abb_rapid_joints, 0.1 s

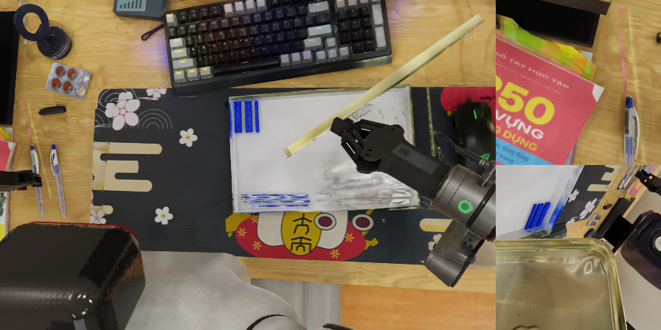R joints -23 98 -58 -97 -59 -96 -35, 242 -226 247, 54 82 -22, -50 52 69, 2. L joints -7 -63 116 121 -64 -84 -54, 178 327 35, 0 0 -100, 21 -98 0, 24. Camera 141 -208 854, 8 16 -98, 1 -99 -16
T_ROB_R: MoveAbsJ [-23.1,97.9,-57.9,-96.5,-58.7,-95.7,-35.3], vmax, fine, tool0;
T_ROB_R: g_MoveTo 2.1;
T_ROB_L: MoveAbsJ [-7.3,-63.4,116.0,121.5,-64.0,-83.5,-54.4], vmax, fine, tool0;
T_ROB_L: g_MoveTo 24.1;

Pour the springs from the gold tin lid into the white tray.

T_ROB_R: MoveAbsJ [-24.0,100.2,-57.1,-88.6,-56.7,-101.2,-43.4], vmax, fine, tool0;
T_ROB_R: g_MoveTo 0.0;
T_ROB_L: g_MoveTo 24.3;
